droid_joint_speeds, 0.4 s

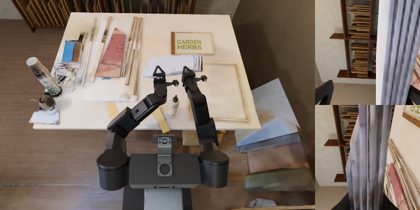R joints -37 11 14 -104 -113 -48 -11, 601 -155 303, 99 17 -3, -3 -4 -100, 23. L joints 48 -6 -46 100 -44 -33 -68, 562 8 325, 100 9 2, 2 -4 -100, 79. Camera -153 45 1208, 49 -3 -87, -2 -100 2

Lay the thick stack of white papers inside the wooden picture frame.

[0.00, -0.01, -0.02, -0.01, 0.01, -0.05, -0.03, 1.00, -0.15, 0.02, 0.07, 0.39, 0.08, -0.35, -0.15, 0.20]
